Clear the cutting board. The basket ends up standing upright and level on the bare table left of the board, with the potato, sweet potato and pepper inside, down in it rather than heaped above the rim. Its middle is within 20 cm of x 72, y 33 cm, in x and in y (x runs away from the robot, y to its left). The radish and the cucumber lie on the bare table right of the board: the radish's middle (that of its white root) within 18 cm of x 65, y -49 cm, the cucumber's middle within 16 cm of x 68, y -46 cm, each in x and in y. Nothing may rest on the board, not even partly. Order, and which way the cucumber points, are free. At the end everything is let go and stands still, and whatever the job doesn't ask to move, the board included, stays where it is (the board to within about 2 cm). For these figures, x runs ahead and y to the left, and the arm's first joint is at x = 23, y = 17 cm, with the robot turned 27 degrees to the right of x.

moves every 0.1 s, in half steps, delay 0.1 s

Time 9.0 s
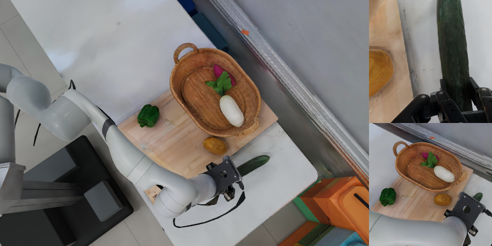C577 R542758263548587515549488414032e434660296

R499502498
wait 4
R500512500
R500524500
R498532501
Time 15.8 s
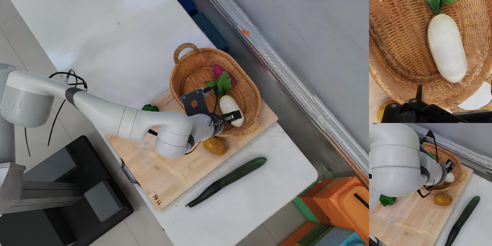C577 R539742316541586530580450532087e423642300

R509546552491470504500e545538521
R506524521496488501500e521518509
R501508502
hold
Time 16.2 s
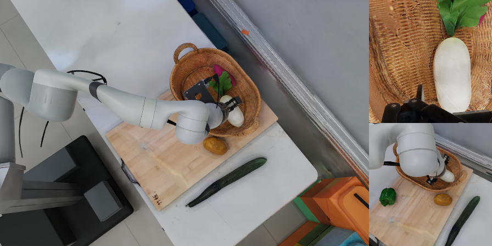C577 R540747323536588532576453544087e430648304

hold
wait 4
R505510502
R511520506
R513528510498502501500
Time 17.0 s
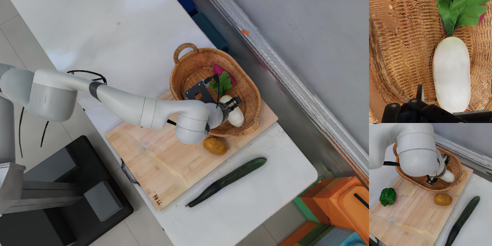C577 R541749323536588532576453545087e430648305

R513530510e516506526
R511528513500502500500
R509530507
R511530511501504502500
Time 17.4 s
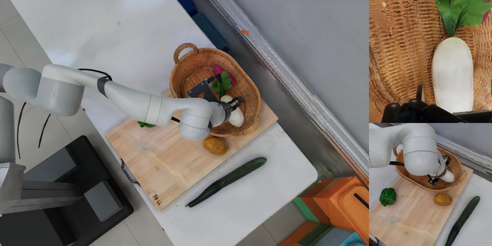C577 R543753325537588530576453544087e433650307

R511530513
R510520509
R507514506e511504522
R507512506e511502524
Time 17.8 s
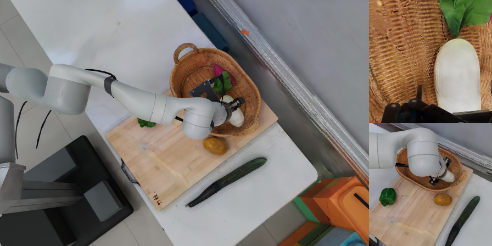C577 R545758326536588530577453543087e435652309

R503510501498500501460
R501506502500500500460
R502500499502502499460
R501500502502502499460
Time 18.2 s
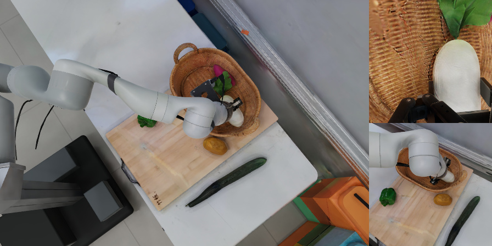C577 R545759327537588530577453543061e436652311

R501500502500500500460
R501500502500500500460
R500488500
R500476500
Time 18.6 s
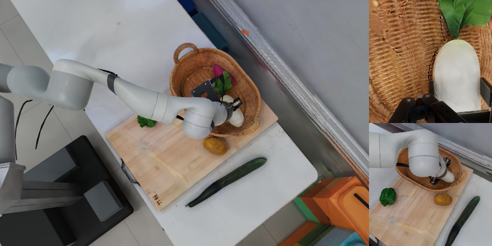C577 R545759327537588530577453543061e436652311

R501466502
R503464501
R502466499
R502468499e500492517
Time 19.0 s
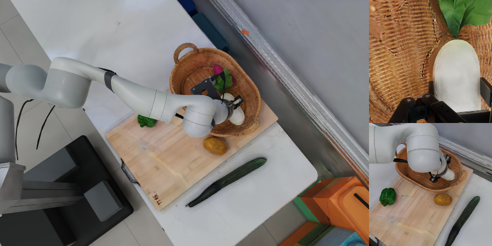C577 R545754327537588531578453542061e435651312

R502468499e502492521
R502468499
R502476499
R502476499
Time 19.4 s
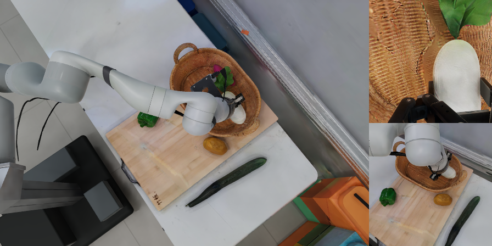C577 R545748327537588530577453543061e435649315

R502474499
R502468499
R502466499
R502466499
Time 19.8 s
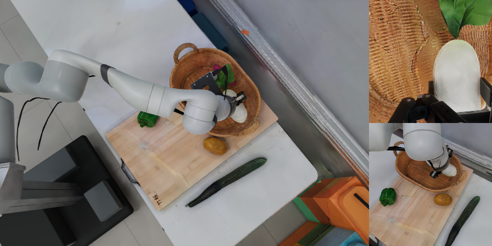C577 R545742327537588531578453542061e435648315

R502468499e502496516
R502468499e502496516
R501468497
R502478499
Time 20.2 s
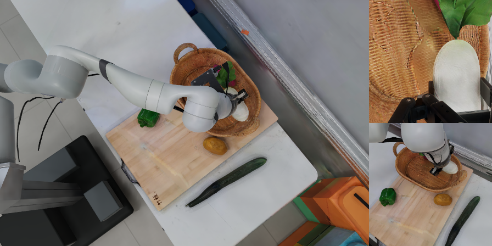C577 R545736327537588530578453542061e434647317

R502490499
hold
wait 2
R499498496e498496501
R492492486500506500490e487484499
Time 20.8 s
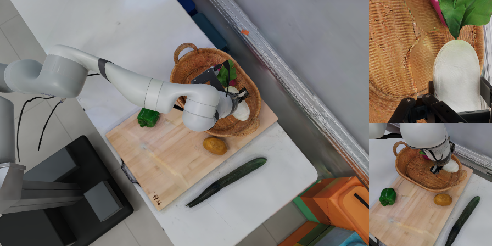C577 R545735327537588530577453542061e433646317

R484484470499510498490e471466496
R472476455499514496490e455450494
R462472442499518496490e443440492
R454470436499522496490e434438489
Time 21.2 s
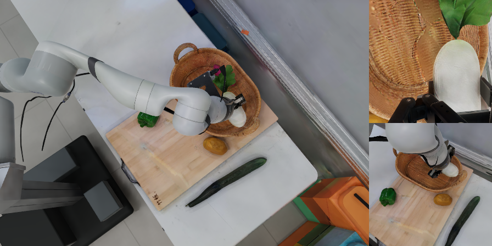C577 R540733318540588526581453535061e427639316

R447470435500524496490e429436489
R439474436500522496490e427440488
R438478440502520495490e429448489
R445482451503518497490e438458490
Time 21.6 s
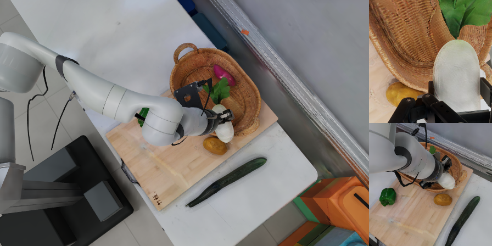C577 R531729307546587519584451524061e416630314

R456486463501514497490e451470491
R472490479501508497490e468480495
R488496492e486492497
hold
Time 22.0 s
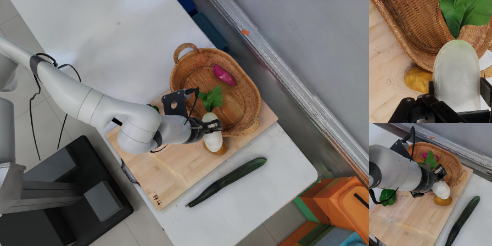C577 R523727300548586517585449516061e407624313

hold
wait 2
R500502496501502502490e503502501
R504506481501508502490e508506499
R506514461503514503490e518512495
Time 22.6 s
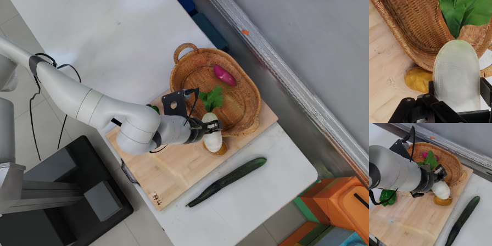C577 R524727299548586516585450513061e408625313

R509522441505520507490e526520490
R509530424507528508490e535528486
R510536410507532508490e539534485
R506542399505538509490e543540483
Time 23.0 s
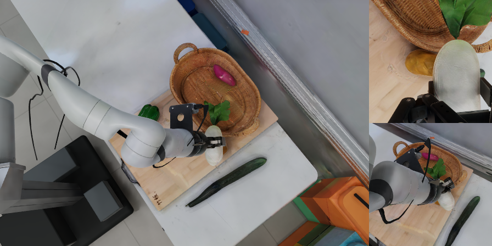C577 R525731288547587512588452498061e413628311

R504546389506540510490e547544482
R500546384506542510490e550552479
R495550376504542509490e549556477
R491550377504542509490e547558478
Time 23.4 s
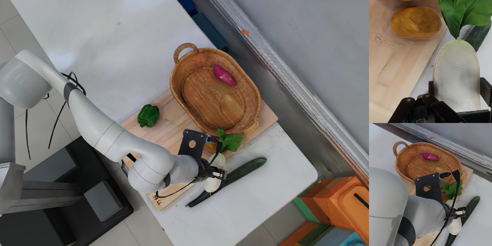C577 R526739266544590503586459470061e421637307

R485548379502542510490e546562476
R482546381499542509490e542562475
R478542388499540509490e538560477
R477540397497536508490e536562476
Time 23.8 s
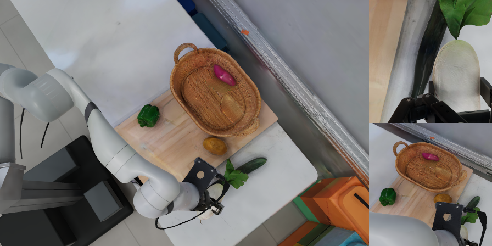C577 R524747242538592492574464444061e429648303

R477536406497532508490e530558478
R477532419497530508490e526556479
R476528428496526506490e523550481
R480526441496520506490e518542486
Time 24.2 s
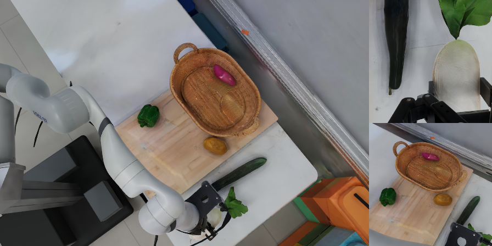C577 R519752225531593483561466428061e435659298

R482520453496516506490e512534487
R489516466497512503490e510526492
R493510481498506501490e506514498
R495504491e503504501
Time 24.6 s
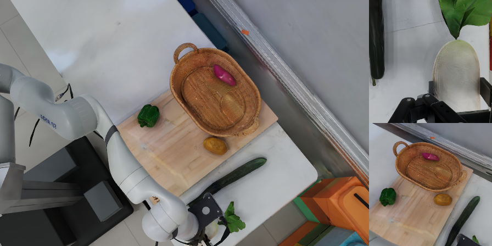C577 R516756217527594478554466423061e437665296

hold
hold
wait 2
R501512502
R500524500
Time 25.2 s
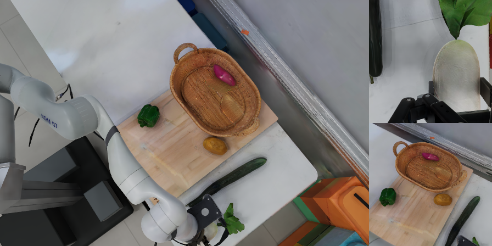C577 R516757216527593477553466423061e438666296

R500532500
R500534500
R499532503
R499520503e513516510
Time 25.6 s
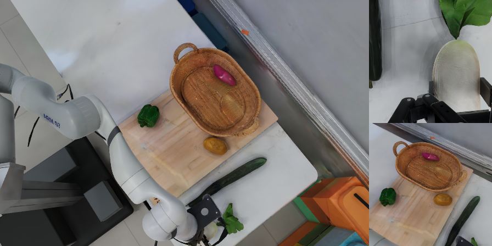C577 R516762216527593477553466423061e439667297

R501514502e513516510
R496514495
R497512499499500503521
R497506499501500502521
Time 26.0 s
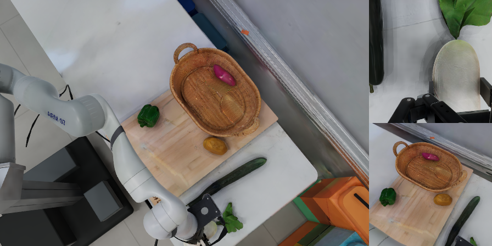C577 R516765216527594477553466423061e440669298

R500502500500500500518
R499500498500500500505
hold
hold
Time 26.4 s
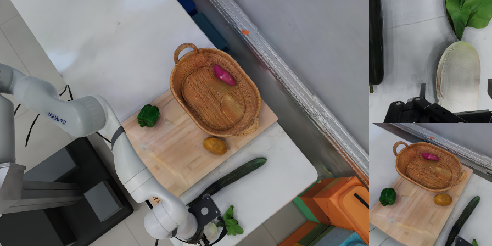C577 R516765216527594477554466423080e441669298

hold
R497488499
R498476501
R500468500
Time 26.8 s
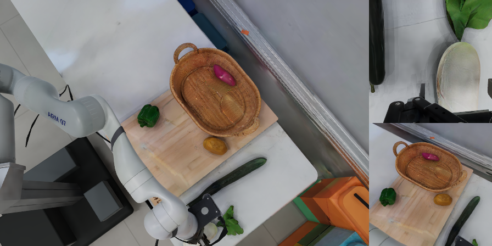C577 R516764216527594478554466423081e440669298

R501468497
R501468497
R499468496
R499468498
